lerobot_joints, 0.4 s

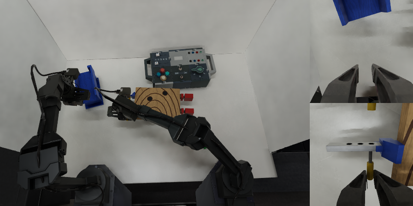R joints 57 46 -28 -2 72 63, 292 162 102, 2 0 -100, -7 -100 0, 9. L joints 11 -1 21 -1 70 16, 329 363 216, 0 0 -100, -8 -100 0, 18. Camera -20 32 1017, 39 -1 -92, -4 -100 -1
{"right_j1.pos": 56.9, "right_j2.pos": 45.7, "right_j3.pos": -27.8, "right_j4.pos": -2.4, "right_j5.pos": 72.2, "right_j6.pos": 62.8, "right_grip.pos": 13, "left_j1.pos": 11.4, "left_j2.pos": -1.5, "left_j3.pos": 20.8, "left_j4.pos": -0.5, "left_j5.pos": 69.8, "left_j6.pos": 15.8, "left_grip.pos": 27}

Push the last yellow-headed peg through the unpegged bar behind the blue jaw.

{"right_j1.pos": 55.5, "right_j2.pos": 47.5, "right_j3.pos": -31.0, "right_j4.pos": -2.4, "right_j5.pos": 73.3, "right_j6.pos": 61.3, "right_grip.pos": 0, "left_j1.pos": 11.4, "left_j2.pos": -1.5, "left_j3.pos": 20.8, "left_j4.pos": -0.5, "left_j5.pos": 69.8, "left_j6.pos": 15.8, "left_grip.pos": 27}
